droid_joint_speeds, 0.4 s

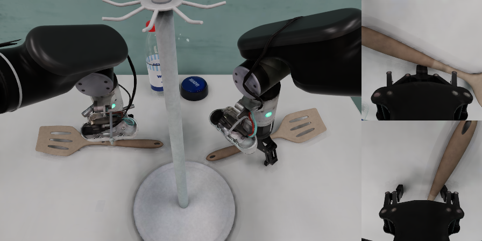R joints 89 16 -121 -59 8 11 64, 525 -154 14, 9 -14 -99, 83 56 -1, 70. L joints -79 15 107 -43 35 -41 -45, 588 178 21, 21 8 -97, -35 94 0, 0. Camera 180 22 501, 68 0 -73, -4 -100 -4

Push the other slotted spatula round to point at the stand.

[0.09, 0.02, -0.17, -0.06, 0.10, -0.09, -0.10, 0.01, 0.02, 0.10, -0.06, -0.17, -0.17, 0.23, -0.22, 1.00]
